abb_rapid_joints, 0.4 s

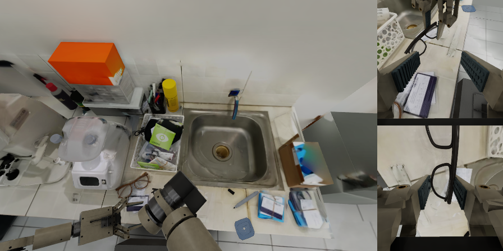R joints 0 101 128 40 -56 55 -28, 475 -170 50, 17 -6 -98, 94 -29 18, 31. L joints -122 -100 156 -92 -27 61 0, 426 -60 93, 21 -76 -61, -97 -26 0, 59. Camera 441 -234 729, 47 2 -88, 2 -100 -1
T_ROB_R: MoveAbsJ [0.4,101.0,128.4,40.4,-56.1,54.9,-28.4], vmax, fine, tool0;
T_ROB_R: g_MoveTo 31.2;
T_ROB_L: MoveAbsJ [-121.5,-100.4,156.0,-92.2,-26.7,60.6,0.2], vmax, fine, tool0;
T_ROB_L: g_MoveTo 59.5;

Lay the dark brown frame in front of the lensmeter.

T_ROB_R: MoveAbsJ [2.8,95.5,133.3,51.3,-61.5,49.4,-50.3], vmax, fine, tool0;
T_ROB_R: g_MoveTo 20.2;
T_ROB_L: g_MoveTo 58.5;
